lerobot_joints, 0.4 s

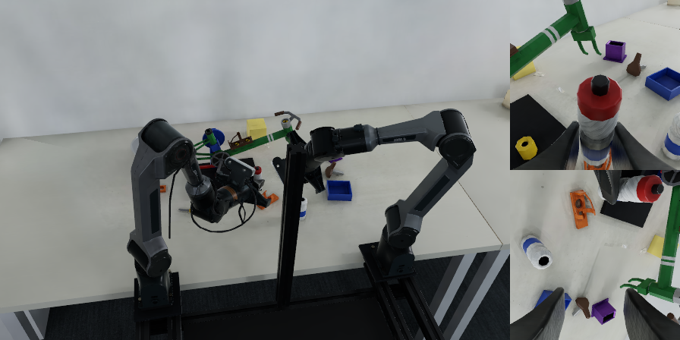R joints 73 73 -51 -37 61 -22, 187 -84 210, 59 8 -81, 75 32 58, 43. L joints -60 98 -18 -17 -58 9, 239 13 133, 69 -64 -33, -70 -71 -8, 23. Camera -688 184 1000, 74 -13 -66, -16 -99 2
{"right_j1.pos": 73.4, "right_j2.pos": 73.0, "right_j3.pos": -50.8, "right_j4.pos": -37.1, "right_j5.pos": 61.2, "right_j6.pos": -21.9, "right_grip.pos": 43, "left_j1.pos": -59.5, "left_j2.pos": 98.3, "left_j3.pos": -18.4, "left_j4.pos": -16.6, "left_j5.pos": -57.7, "left_j6.pos": 9.0, "left_grip.pos": 23}

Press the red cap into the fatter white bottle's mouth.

{"right_j1.pos": 68.4, "right_j2.pos": 78.5, "right_j3.pos": -62.2, "right_j4.pos": -25.1, "right_j5.pos": 59.3, "right_j6.pos": -22.9, "right_grip.pos": 42, "left_j1.pos": -51.8, "left_j2.pos": 95.6, "left_j3.pos": -17.0, "left_j4.pos": 1.1, "left_j5.pos": -59.0, "left_j6.pos": 15.2, "left_grip.pos": 0}
